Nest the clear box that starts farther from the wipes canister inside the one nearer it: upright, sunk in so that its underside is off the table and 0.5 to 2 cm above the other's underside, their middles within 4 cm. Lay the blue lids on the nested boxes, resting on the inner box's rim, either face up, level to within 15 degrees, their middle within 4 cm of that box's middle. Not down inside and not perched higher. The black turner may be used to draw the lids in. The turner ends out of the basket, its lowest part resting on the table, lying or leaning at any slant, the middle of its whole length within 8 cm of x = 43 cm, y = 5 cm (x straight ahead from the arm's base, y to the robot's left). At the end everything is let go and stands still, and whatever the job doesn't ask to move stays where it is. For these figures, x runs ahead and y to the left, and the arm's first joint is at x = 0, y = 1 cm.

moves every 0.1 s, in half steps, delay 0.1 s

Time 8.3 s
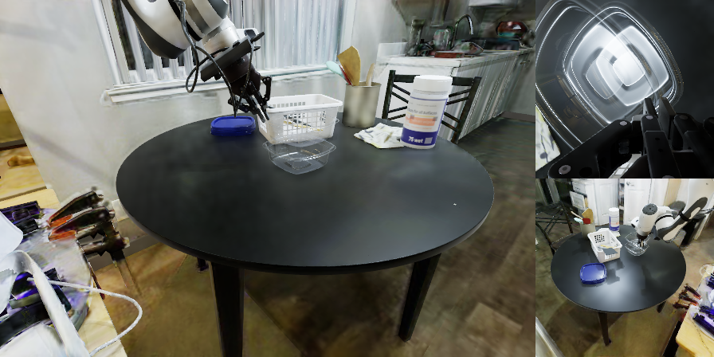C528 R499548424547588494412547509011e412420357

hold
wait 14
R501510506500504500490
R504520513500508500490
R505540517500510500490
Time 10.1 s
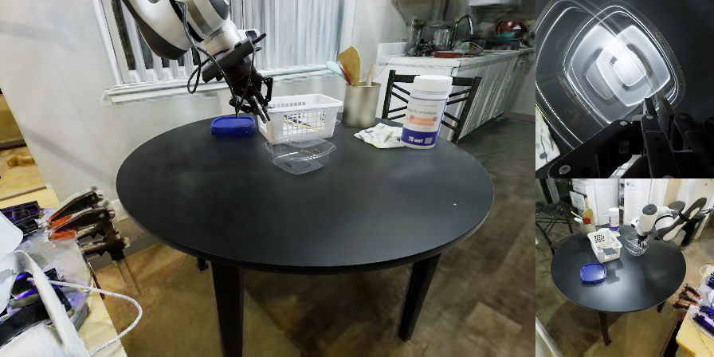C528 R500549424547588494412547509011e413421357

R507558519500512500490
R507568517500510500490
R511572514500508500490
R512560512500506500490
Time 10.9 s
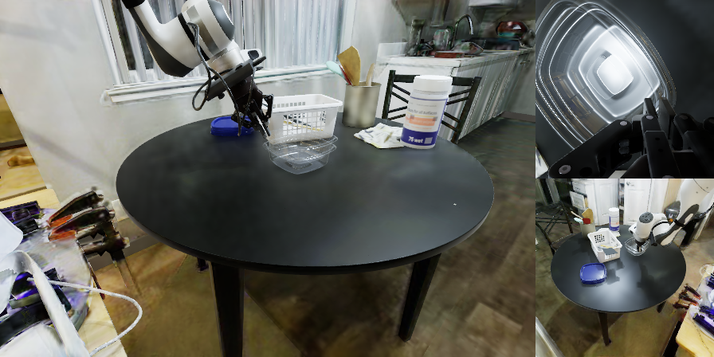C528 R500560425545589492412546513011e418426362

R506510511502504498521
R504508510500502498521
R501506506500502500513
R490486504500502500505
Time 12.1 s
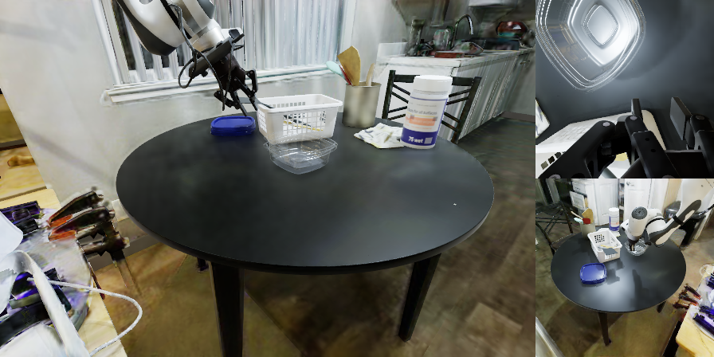C528 R486546445548588497413548512036e409422363

R407464599492492503500
R410474602493492505500
R411486608493492505500
R412498614491492506500
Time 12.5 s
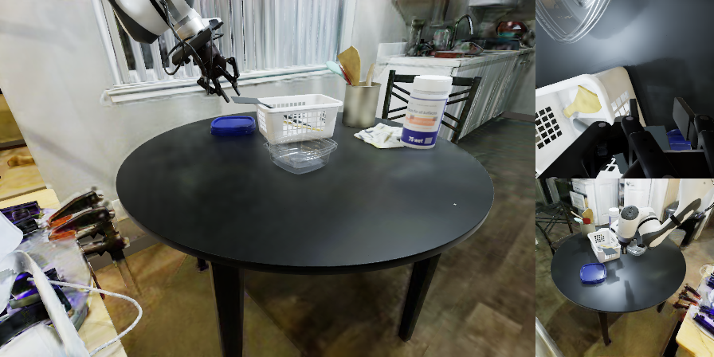C528 R472540462549587500413549507038e405423367

R412506616491494506500
R413512620493494507500
R413516622493496507500
R415530620493496507500
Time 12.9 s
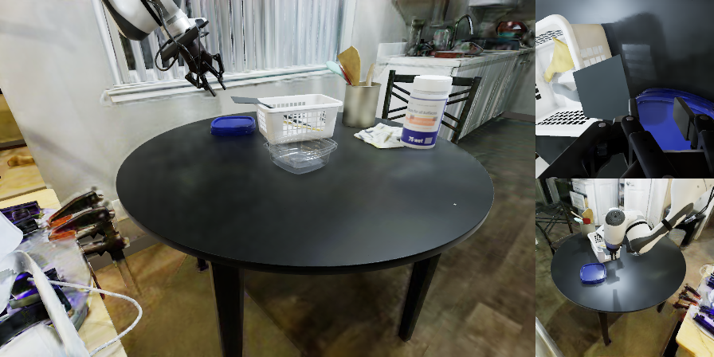C528 R459539480549587502413549502038e403428375

R417542619493496507500
R423572610493496507500
R430596601495498507500
R445610582495500505500
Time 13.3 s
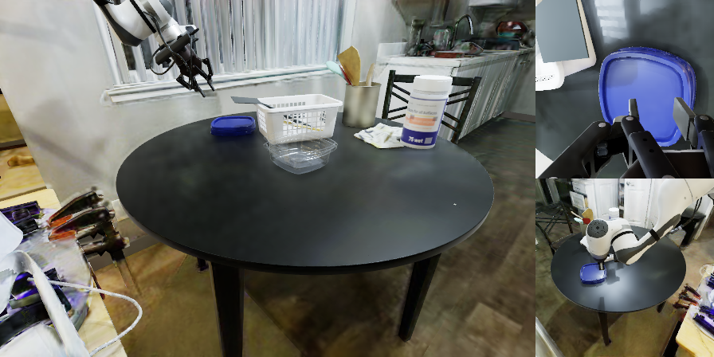C528 R446544497548587504413549497038e402438386

R459612568494500503500
R478590550
R488570538
R498538525
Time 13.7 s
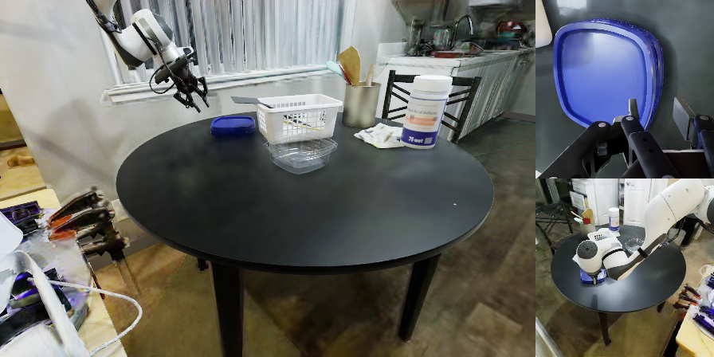C528 R439558507546588504412547495038e402450396

R502514512
R505500503
R506494497
R505494493
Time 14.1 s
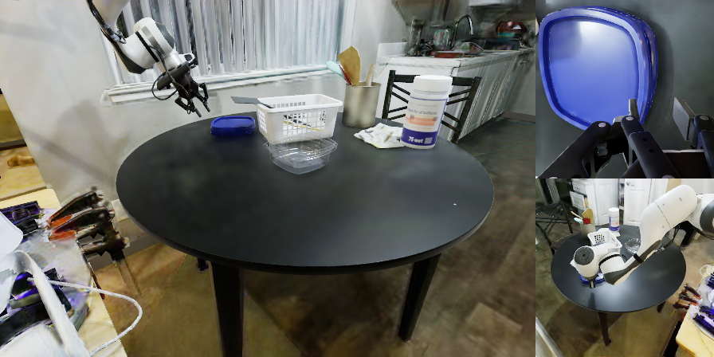C528 R438564511546588504412547496038e401456399

R503496491
R501498492
R497500494
R497502496
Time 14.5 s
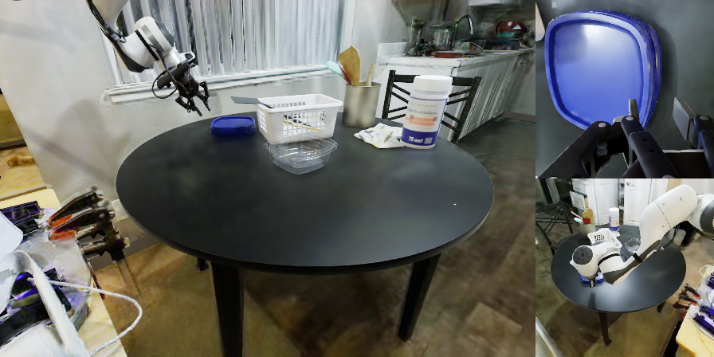C528 R439563510548588503412548496038e401456399

hold
hold
hold
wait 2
R505510507500502502500
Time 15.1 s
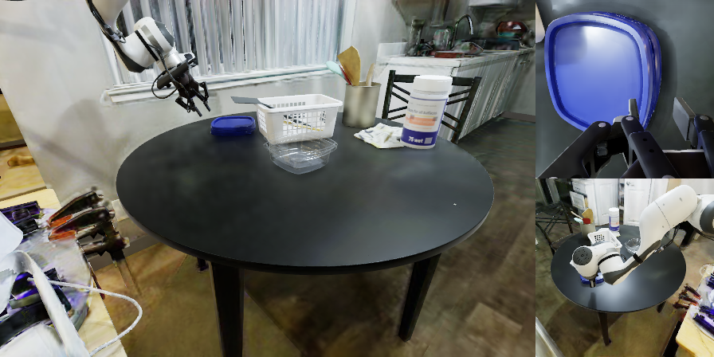C528 R439563510548588502412548496038e401456399

R514520514500506502500
R525542516500506502500
R535560514500506502500
R535562512
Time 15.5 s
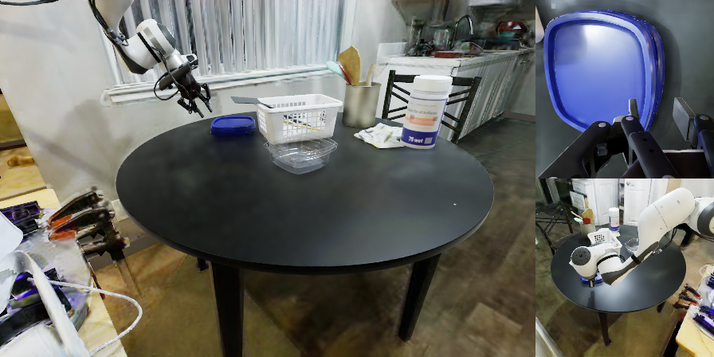C528 R441565511548588501412548497038e402459401

R532556509
R522534510
R512516512
R506502511502500502461
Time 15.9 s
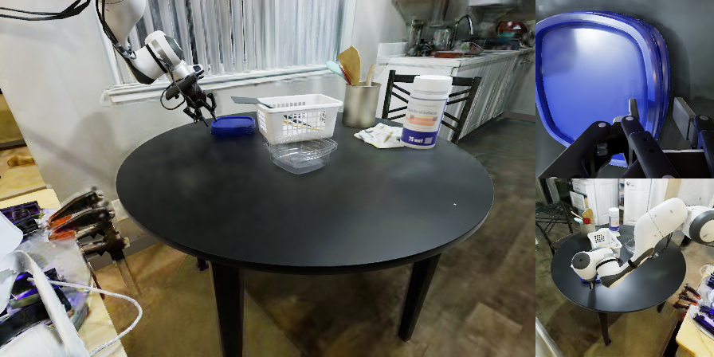C528 R444573510547588499412547498038e403466403

R504498510502500502461
R503498508502500502464
R501500504502500502473
R500502502502500500481
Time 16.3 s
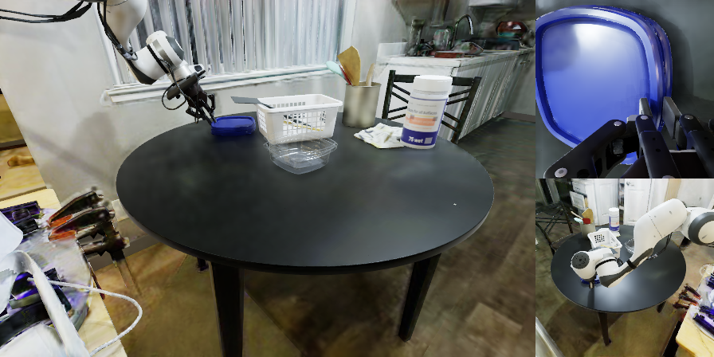C528 R445573512547588499412547499016e403467403

R500502502502500500487
R502502502502498500487
R502502502502498500487
hold
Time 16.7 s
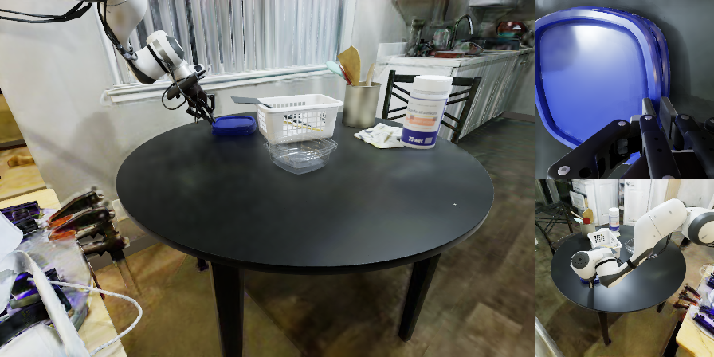C528 R445573512547588500412547499013e403467403

hold
hold
R495502497
R495502497
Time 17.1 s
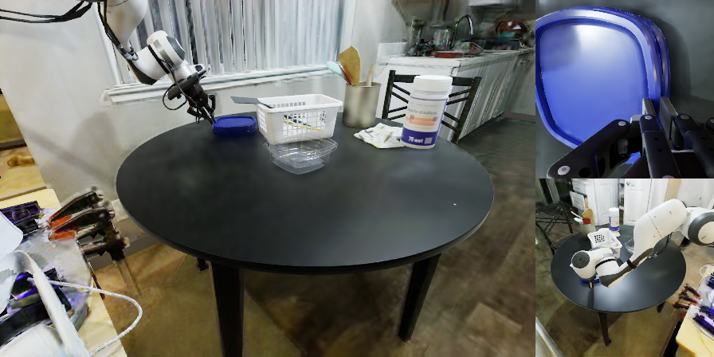C528 R446573512547588501412547499013e403467403

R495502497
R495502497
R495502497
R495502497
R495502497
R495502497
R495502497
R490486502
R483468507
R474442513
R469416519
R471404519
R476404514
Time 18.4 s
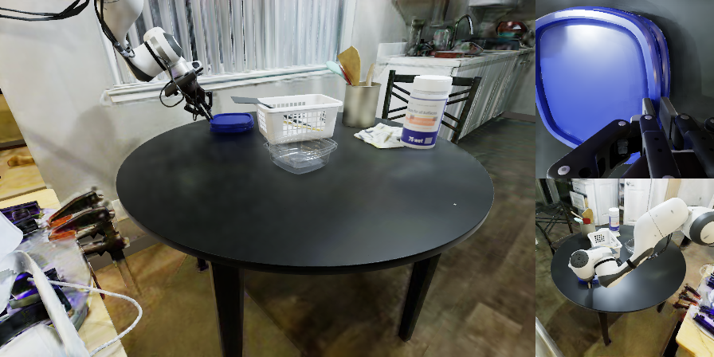C528 R442569515546589503411546498013e402466403

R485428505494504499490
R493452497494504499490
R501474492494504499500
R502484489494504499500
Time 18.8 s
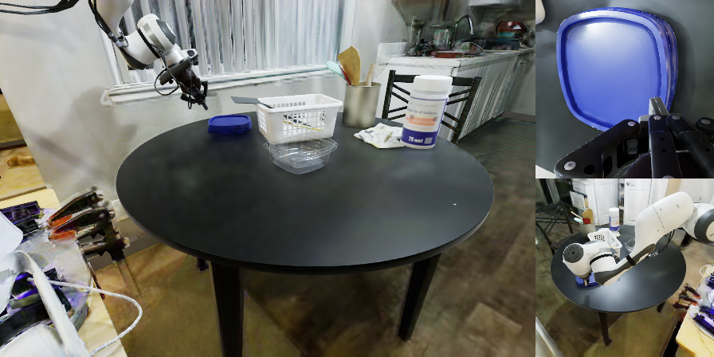C528 R439561517547588503412547498000e399463403

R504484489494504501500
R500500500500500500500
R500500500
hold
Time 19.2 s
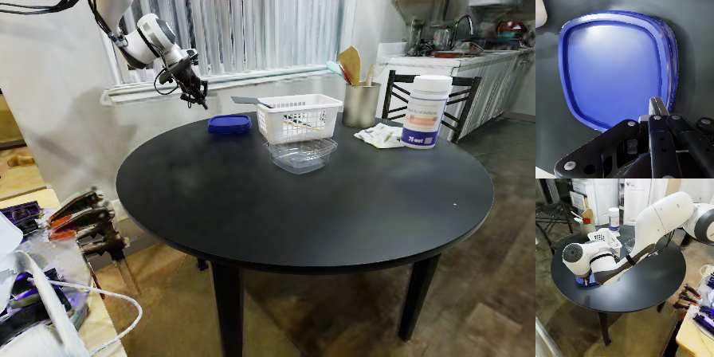C528 R439560517547588502412547498000e399463403

hold
hold
R502502500500500500538
R502502500500500500538
R502500502500500500536
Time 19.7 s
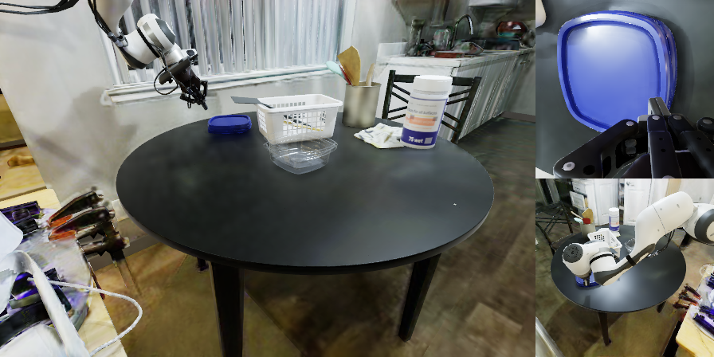C528 R439560517547588502412547498002e399463403

R502500502500500498527
R502500502500500498519
R502500502500500498510
hold
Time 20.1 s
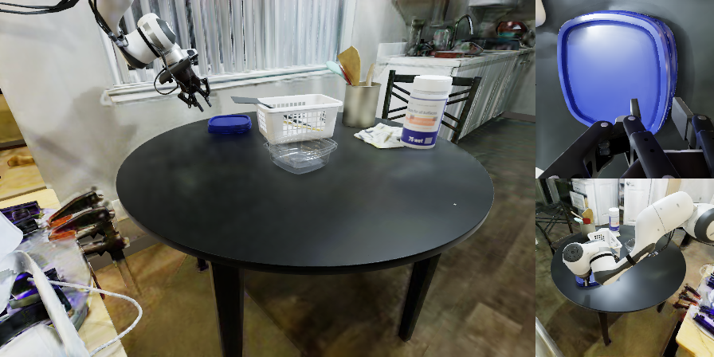C528 R439560517547588502412547498037e400463402

hold
hold
hold
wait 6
R490512500
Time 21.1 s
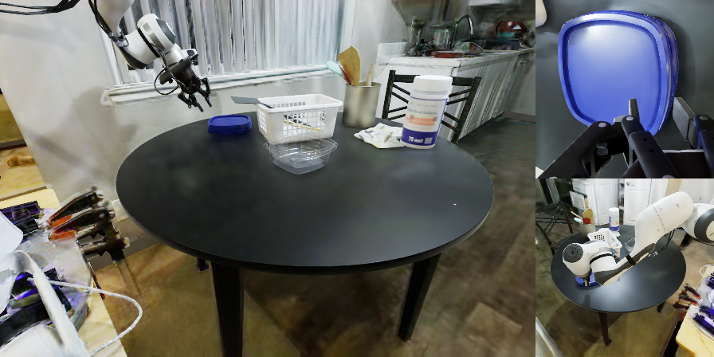C528 R439560517547588502412547498038e400463403

R478526500
R484550501
R494566501498500498500
R509570503
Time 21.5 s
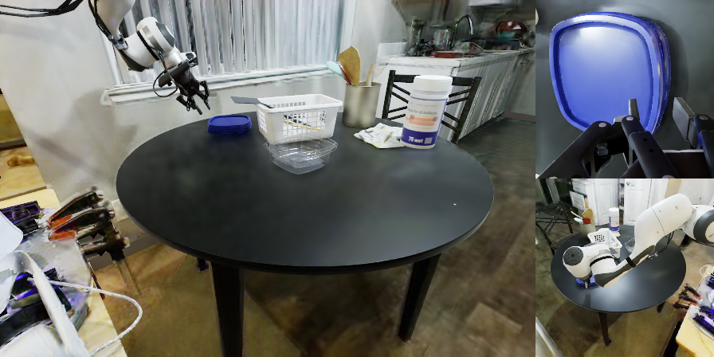C528 R438563516547589501412547498038e400464403

R522566509
R524552512
R523538514
R515522518506498499500
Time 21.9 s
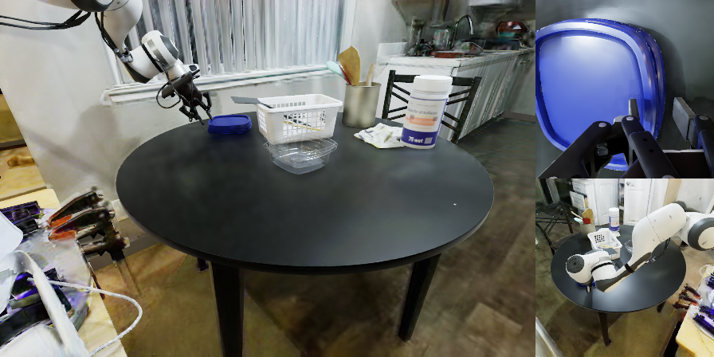C528 R439574515546589498411546498038e400471405

R509508517506496499500
R505502515506496499462
R504498513504496499462
R504498512504496499464
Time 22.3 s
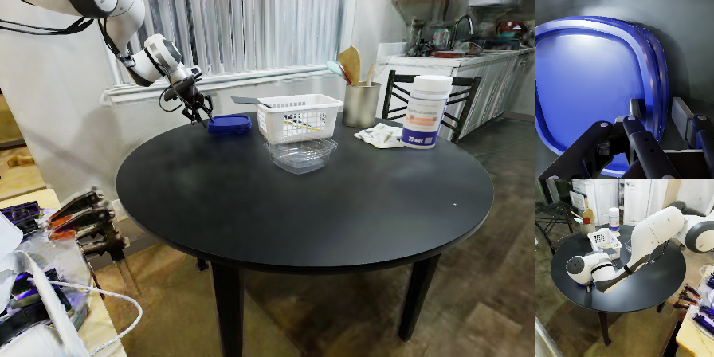C528 R440576515546589499411546498036e401473405

R499504508504496499473
R499508504502496500482
R499508504502496500482
R498508502500496500482
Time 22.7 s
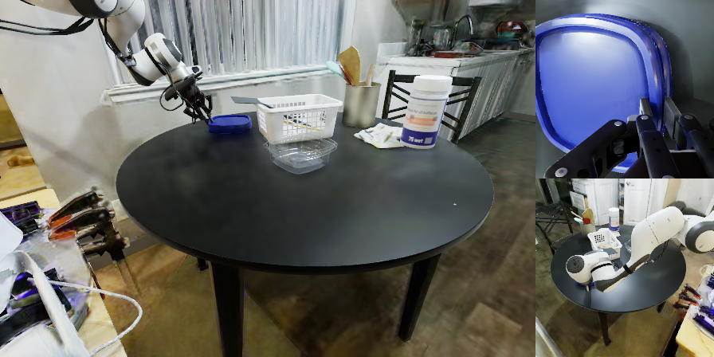C528 R441575517547588500412547499018e400473405

R496508501
R496508499
R496508499
R495508497
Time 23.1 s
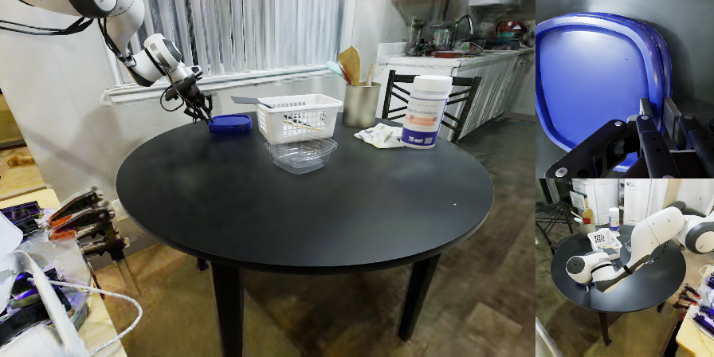C528 R441575517548588501412548498018e400473405

R495508497
R495508497
R495508497
R495508497
R495508497
R495508497
R495508497
R495508497
R489488498
R484468499
R477432498
R471396497
R474356490498498502490
R480330479496498503490
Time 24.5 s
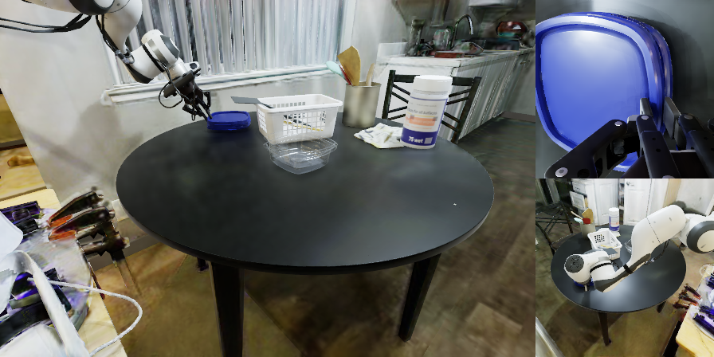C528 R440569520548588504412548498017e399470405

R490320463492496503490
R496320454490496504490
R508328438490498504490
R516336428490500504490
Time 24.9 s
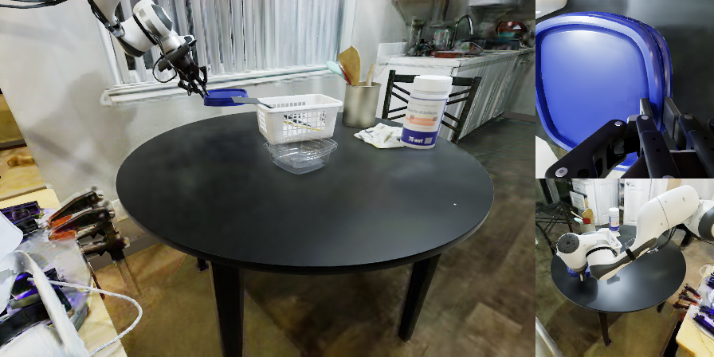C528 R439549521548587506413549497017e398460402

R536366403490512504490
R553392380491524506490
R566434359491534506490
R574462348493542505490
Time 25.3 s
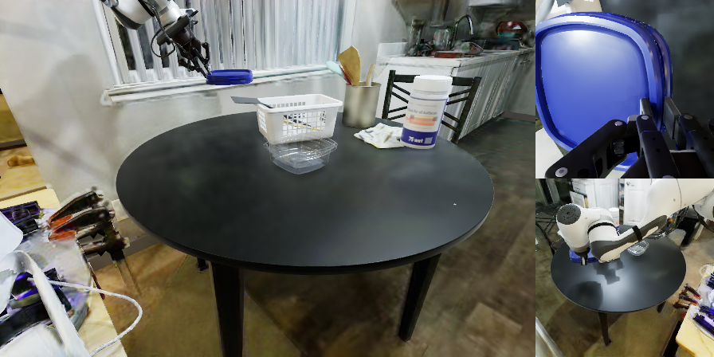C528 R445529514548587504412548499017e399447395

R577482343495548505490
R575488341496552503490
R573486342496554503490
R569482344496554503490
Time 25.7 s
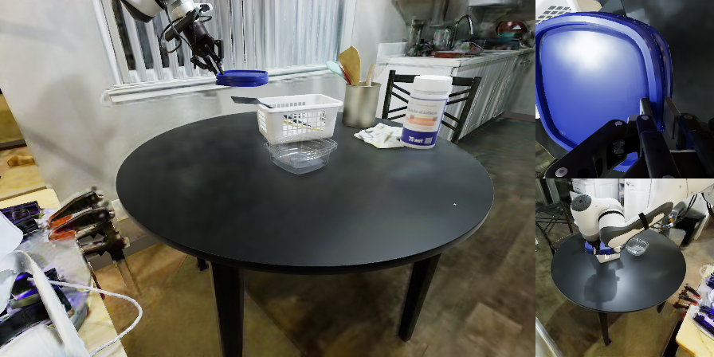C528 R461527494546588492414547519017e404438387

R567480347496554503490
R568478349498552502490
R568480351498552502490
R566480351498554502490
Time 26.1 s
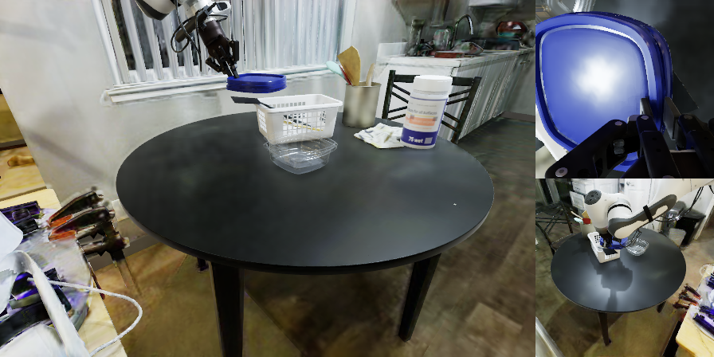C528 R474528478543589482419546537017e407434382

R565484353498554502490
R563488358499552504490
R566508371499548504490
R565526382499546504490
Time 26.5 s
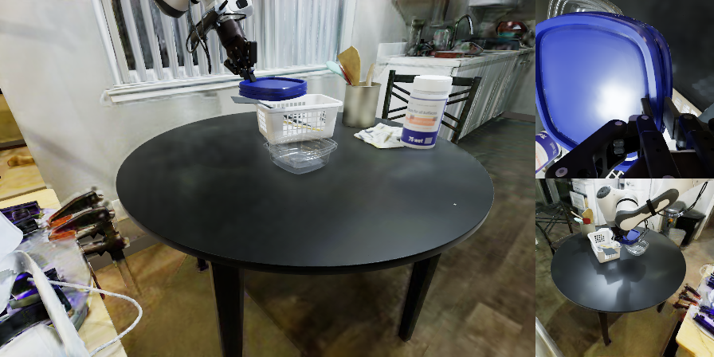C528 R490529457536589472432546557017e411432376

R565554404498540502490
R564578424498534502490
R558590450500526502490
R555594466501522504490
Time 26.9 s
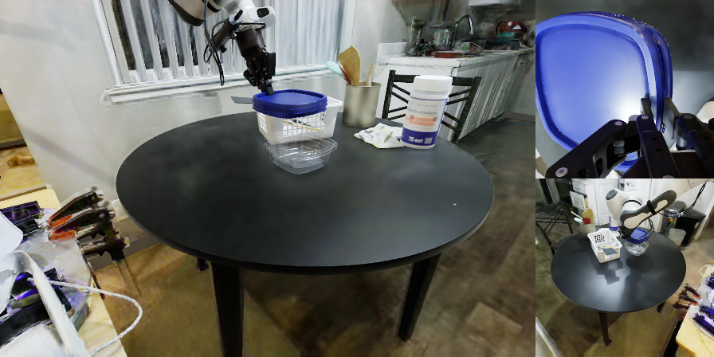C528 R502538441530588464443547568017e416434375

R544572483502518502490
R537550492502516502490
R521522503502512502490
R510502509502508502490
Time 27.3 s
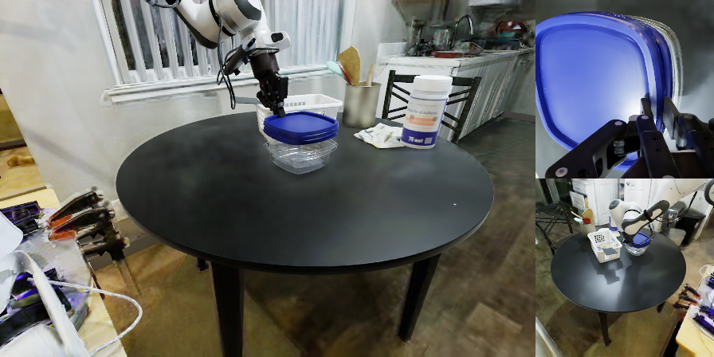C528 R509550436527588462448547571017e422440377

R500490510502506502490
R495486509502506502490
R495488507502506502490
R493488505502506502490
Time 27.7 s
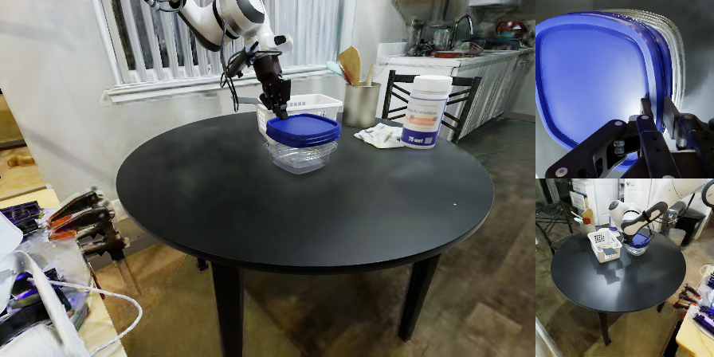C528 R511552437527589462449547572017e423442378

R492490503
R494492499
R493494497
R493496495
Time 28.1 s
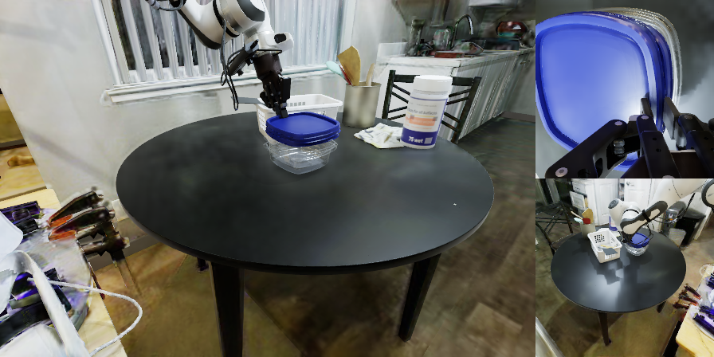C528 R511551438526589463450545574017e423442378

R495498497
R497498496
hold
hold
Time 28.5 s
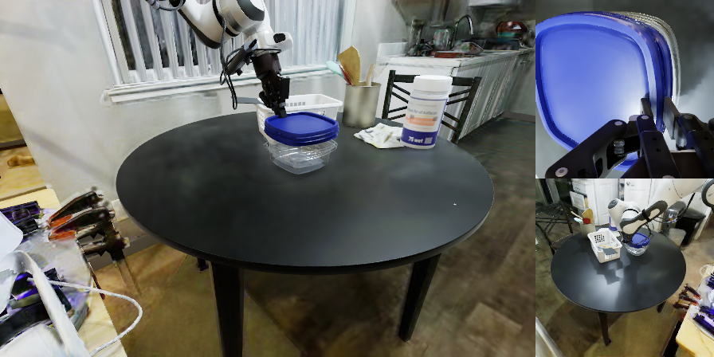C528 R510551437526589462450546574017e423442378

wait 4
R500512498500498500490
R500526498500496500490
R500538498500494500490
R500546498500492500490
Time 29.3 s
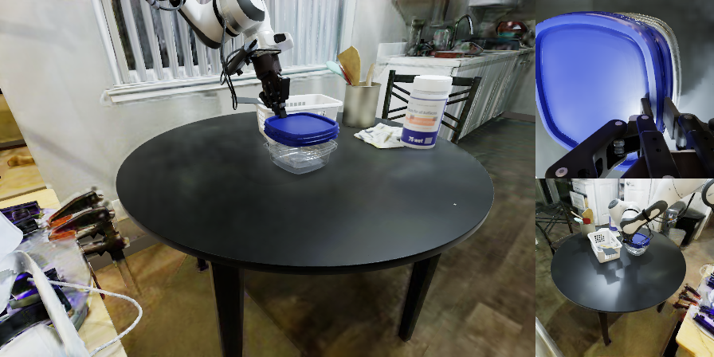C528 R510551437525589462450546574017e423442378

R504540501502492498490
R507532503502492498490
R509520505501494496521
R511512504501494496521
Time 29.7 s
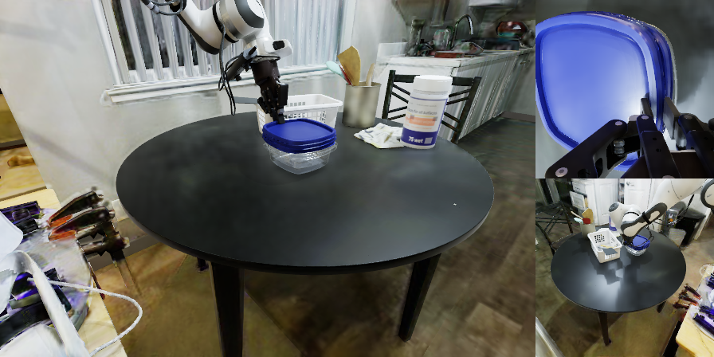C528 R508555436524589462449545573017e424443378

R511510506501494496521
R511508506501494496514
R506492513501494496505
R501476520501494496500
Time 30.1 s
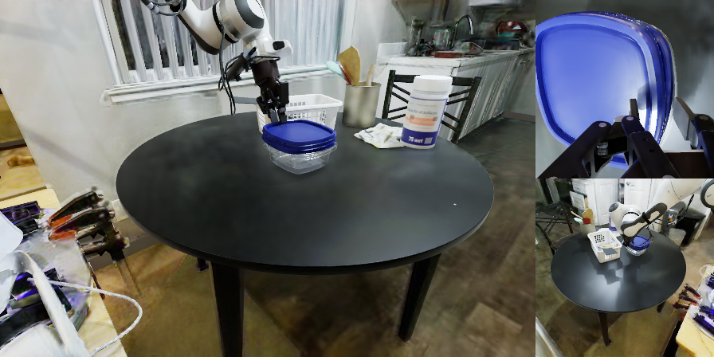C528 R508555436524589462449545573038e424443378

R492444528501494496500
R485416533499494496500
R481400546506500499500
R482396562511504502500
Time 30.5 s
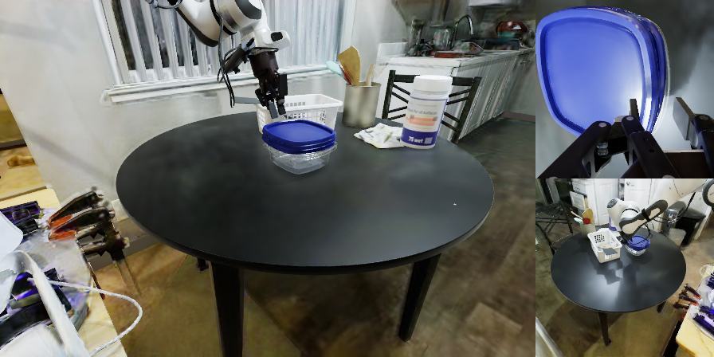C528 R507548441526590464449544574038e422441378

R483428590522510509500
R485462614530514511500
R486494632537516512500
R490514644538520512500
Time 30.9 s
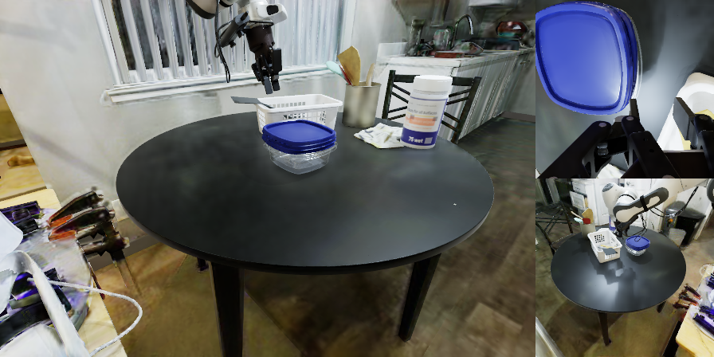C528 R504535451522593472452536580038e420439377

R493526651540522509500
R498530657544522507500
R503534648541520505500
R506536635539518502500
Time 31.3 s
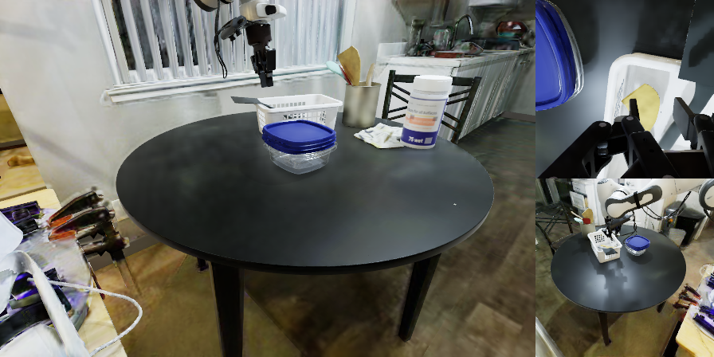C528 R500534470514598488459517590038e423445381

R510546598526514500500
R511556567518508499500
R511548541510504498500
R511536529508502497500
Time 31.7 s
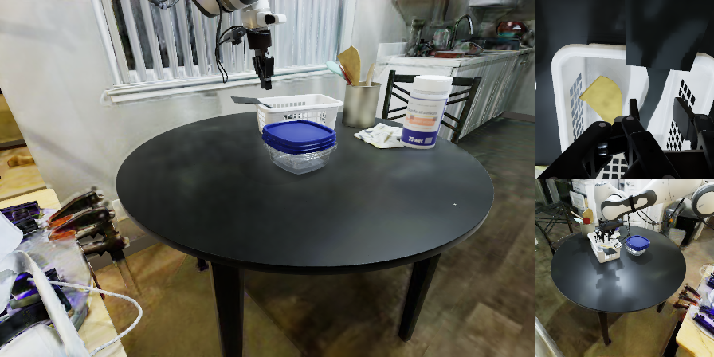C528 R499537484512599502465503594038e425452385

R510522523506502497500
R508514521
R507512519
R507514517
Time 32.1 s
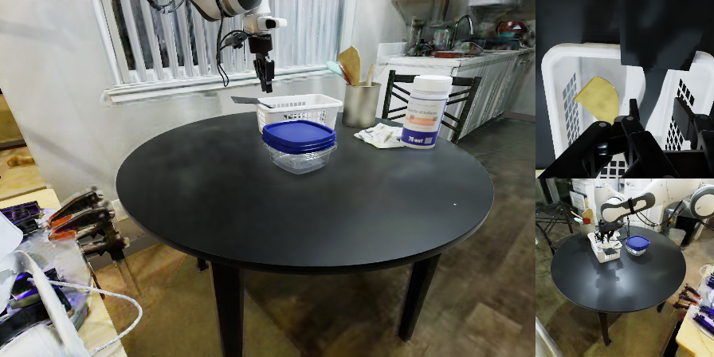C528 R500540486512599503466501594038e426455386

R507516515
R506514511
R505508505
R504502501
